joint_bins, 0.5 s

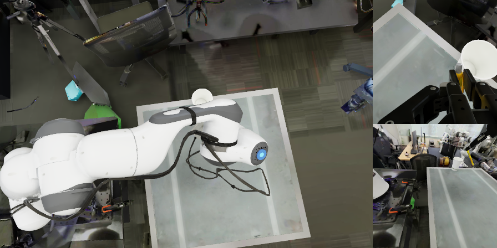R joints 11 28 -8 -93 35 97 36, 579 181 225, -35 50 -79, 74 66 10, 14. Camera 496 -25 1256, 2 18 -98, 99 -12 0

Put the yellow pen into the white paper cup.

125 137 128 145 141 119 156 0
